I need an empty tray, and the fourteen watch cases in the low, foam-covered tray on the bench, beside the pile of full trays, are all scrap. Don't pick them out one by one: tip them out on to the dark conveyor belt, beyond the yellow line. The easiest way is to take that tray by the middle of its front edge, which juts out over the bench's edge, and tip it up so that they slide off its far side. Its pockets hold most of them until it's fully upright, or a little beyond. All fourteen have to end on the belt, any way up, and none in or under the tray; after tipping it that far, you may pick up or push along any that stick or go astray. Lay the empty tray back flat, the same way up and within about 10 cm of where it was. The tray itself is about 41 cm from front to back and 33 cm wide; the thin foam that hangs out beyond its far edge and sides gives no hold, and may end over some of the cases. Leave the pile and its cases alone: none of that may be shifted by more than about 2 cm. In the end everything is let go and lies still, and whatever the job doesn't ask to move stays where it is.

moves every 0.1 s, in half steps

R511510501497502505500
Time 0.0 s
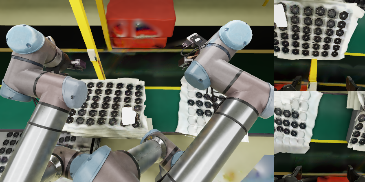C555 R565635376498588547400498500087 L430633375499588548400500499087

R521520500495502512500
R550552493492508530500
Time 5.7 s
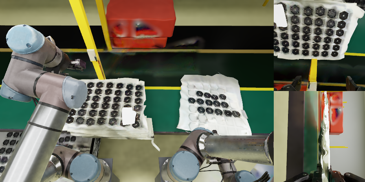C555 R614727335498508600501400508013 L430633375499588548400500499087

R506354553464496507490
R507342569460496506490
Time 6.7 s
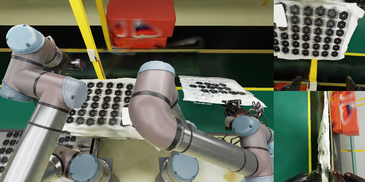C555 R617682359491551586506414551013 L430633375499588548400500499087

R506368605457498503490
R505364618453498502490
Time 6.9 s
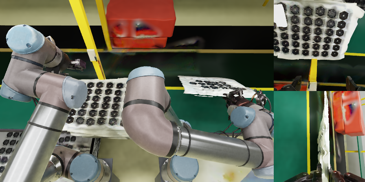C555 R617676364490556582506418557013 L430633375499588548400500499087

R506362628449498503490
R506364641446498502490
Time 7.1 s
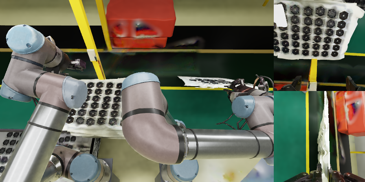C555 R617666373488567574507427568013 L430633375499588548400500499087

R505366651444498503490
R505376662444498501490
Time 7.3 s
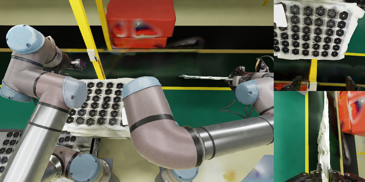C555 R618658381487575565507435576013 L430633375499588548400500499087

R503384671442498501490
R502396680442498501490
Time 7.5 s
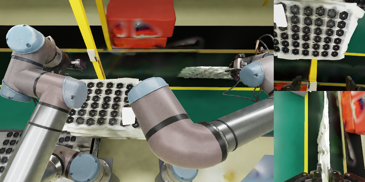C555 R618651391486582555506445583013 L430633375499588548400500499087

R497406685442498501490
R494422688444498503490
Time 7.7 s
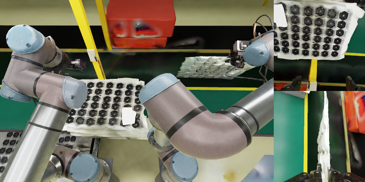C555 R618645402485588545506456589013 L430633375499588548400500499087

R490432690444498503490
R486448683446496502490
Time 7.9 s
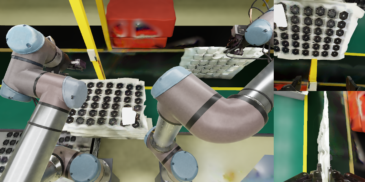C555 R618641413484593534506466594013 L430633375499588548400500499087

R482458676448496502490
R477472660452496500490
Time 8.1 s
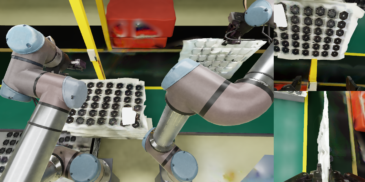C555 R617638424483596524505477597013 L430633375499588548400500499087

R473480647454496500490
R469490623458496500490
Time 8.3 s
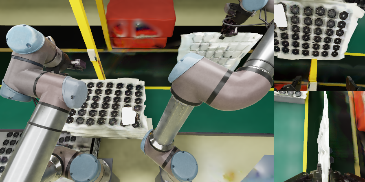C555 R615636434483598514504486599013 L430633375499588548400500499087

R468496604460496500490
R469502577466498500490
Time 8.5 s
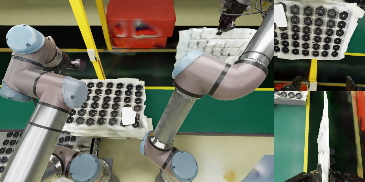C555 R613635441483598506504495600013 L430633375499588548400500499087

R473504555473498500490
R480506531481498500490
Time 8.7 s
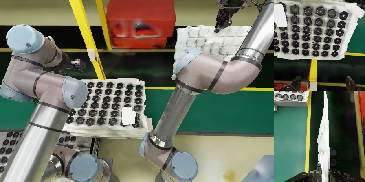C555 R612635444483598500503501600013 L430633375499588548400500499087

R488506516489498499490
R494504508494500500490
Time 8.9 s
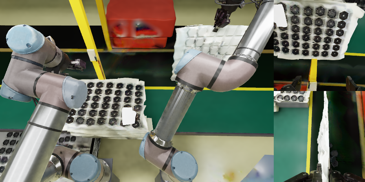C555 R611636445483598497503503600013 L430633375499588548400500499087

R499504503
hold
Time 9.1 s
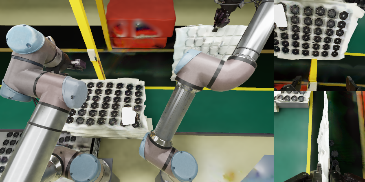C555 R610636446483598496503504600013 L430633375499588548400500499087

hold
hold
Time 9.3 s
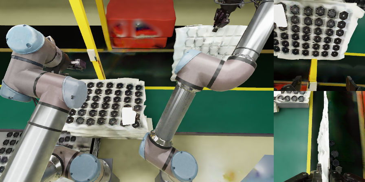C555 R610636446483598496503505600013 L430633375499588548400500499087

hold
hold
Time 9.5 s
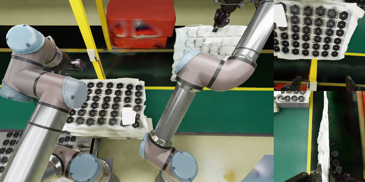C555 R610636446483598496503505600013 L430633375499588548400500499087

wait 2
R501500497
R502500493502500499490
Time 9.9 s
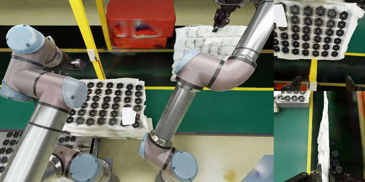C555 R610636446483598496503505600013 L430633375499588548400500499087

R505498475506500500490
R508494458512502498490
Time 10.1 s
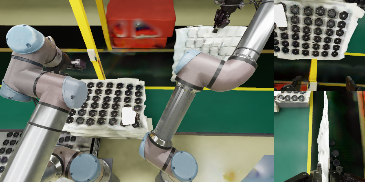C555 R611637445483598496503504600013 L430633375499588548400500499087

R508492432519504500490
R512496410525504499490
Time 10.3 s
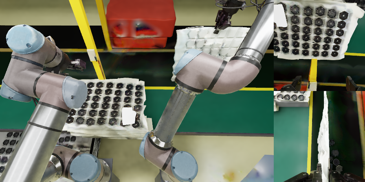C555 R612636442483598500504501600013 L430633375499588548400500499087

R512500383531504499490
R512504364535504497490
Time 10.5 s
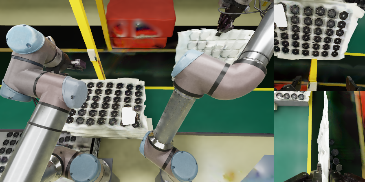C555 R613636435483598506505495600013 L430633375499588548400500499087

R509514342541506498490
R507520328545506496490
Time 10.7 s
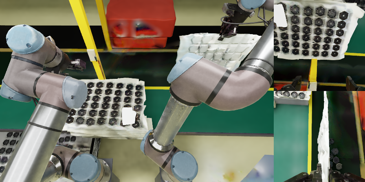C555 R614637426483598514506487599013 L430633375499588548400500499087

R504534312551506497490
R503544302555506495490
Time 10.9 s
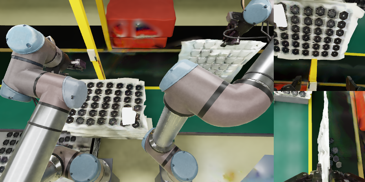C555 R614638415484596524507477597013 L430633375499588548400500499087

R501558296557504495490
R499570295559504494490
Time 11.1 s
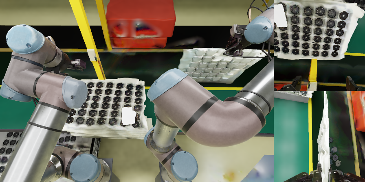C555 R615641402485592535508466594013 L430633375499588548400500499087

R497584298561504494490
R497594302561504494490
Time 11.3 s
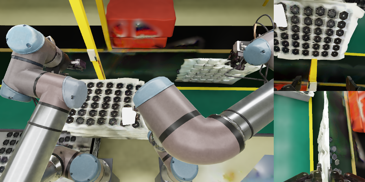C555 R615646390486587546508454589013 L430633375499588548400500499087

R495602315560504492490
R496606327558506492490
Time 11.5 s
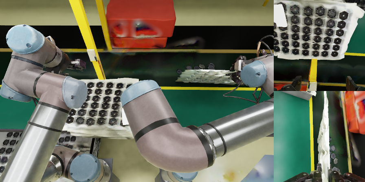C555 R615652378487581557508444582013 L430633375499588548400500499087

R496608346554506492490
R496606361550506493490
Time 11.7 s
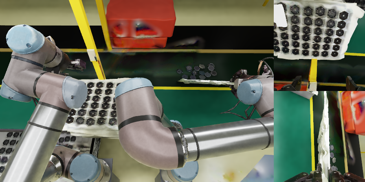C555 R614659368488574566508435575013 L430633375499588548400500499087

R497604377548506491490
R498602387546504492490
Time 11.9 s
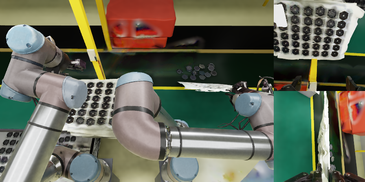C555 R614666360490568573508428568013 L430633375499588548400500499087

R499604396544504493490
R497606398544504493490
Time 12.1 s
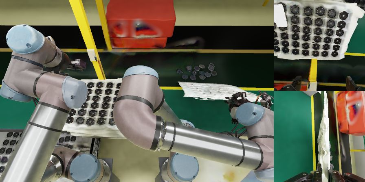C555 R614672353491561579508422562013 L430633375499588548400500499087

R497616398546504494490
R497626398548504493490
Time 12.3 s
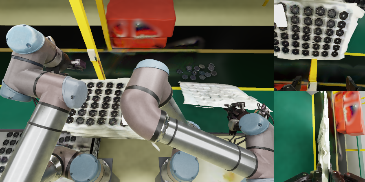C555 R614677348492556583507418556013 L430633375499588548400500499087

R496646399552504492490
R495660397556504491490
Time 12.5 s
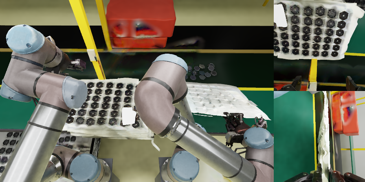C555 R614688340494545589506411545013 L430633375499588548400500499087

R492668408556506491490
R493670416554506492490
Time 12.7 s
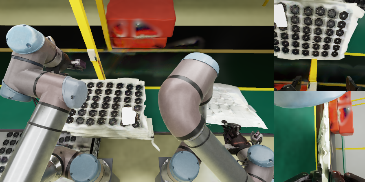C555 R614696335494537593506407538013 L430633375499588548400500499087

R492664433550504491490
R492660446546504492490
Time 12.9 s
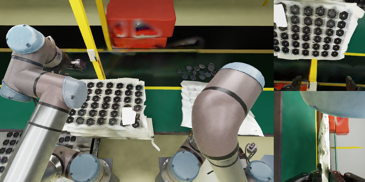C555 R614706330496527596504404527013 L430633375499588548400500499087

R491654459542504493490
R492650467538502494490
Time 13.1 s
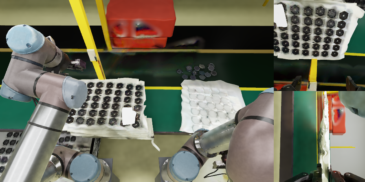C555 R614716327497518598503402518013 L430633375499588548400500499087

R493634477532502494490
R495618485528502495490
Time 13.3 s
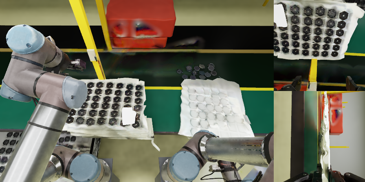C555 R613726325498508600502400508013 L430633375499588548400500499087

R497590490522502495515
R498568494516500497515
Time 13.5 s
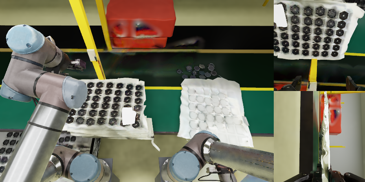C555 R613731324498504600501400504013 L430633375499588548400500499087

R499544496510500497515
R499526498506500498515
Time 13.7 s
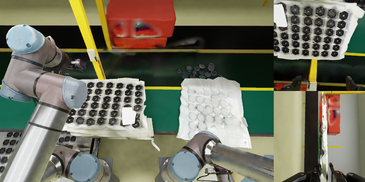C555 R613735324498501600501400501020 L430633375499588548400500499087

R501514497502500499507
R501508497
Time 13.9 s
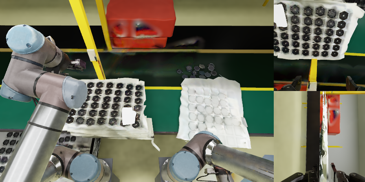C555 R613736324498500600500400500028 L430633375499588548400500499087

R501504497
hold
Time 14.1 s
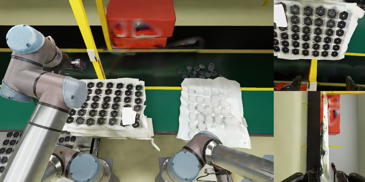C555 R613737324498500600500400500028 L430633375499588548400500499087

hold
R501500489500500500540
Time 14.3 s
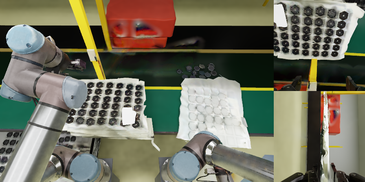C555 R613737323498500600500400500028 L430633375499588548400500499087

R500500479500500500540
R500498454500500500540
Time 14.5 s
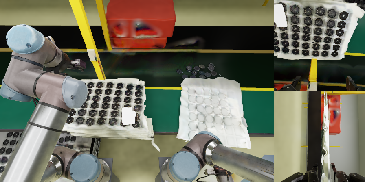C555 R613737322498501600500400501035 L430633375499588548400500499087

R500494433502500499540
R500486406502500499540
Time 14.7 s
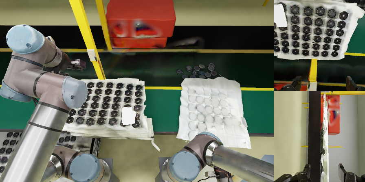C555 R613737319498500600500400500063 L430633375499588548400500499087

R500478385500500500529
R500476391500500500519
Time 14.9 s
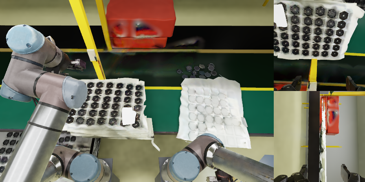C555 R613736312498500600500400500075 L430633375499588548400500499087

R497474404500500500519
R499480435500500500506
